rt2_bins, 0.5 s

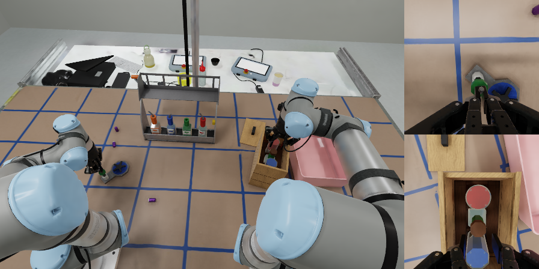R 438 -370 212, 0 2 -100, -26 -97 -2, 42. L 355 405 94, 0 0 -100, 100 0 0, 7. Camera -110 -63 949, 63 1 -78, 4 -100 1

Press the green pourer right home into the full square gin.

0 128 128 128 128 128 128 136 128 128 141 128 128 128 254
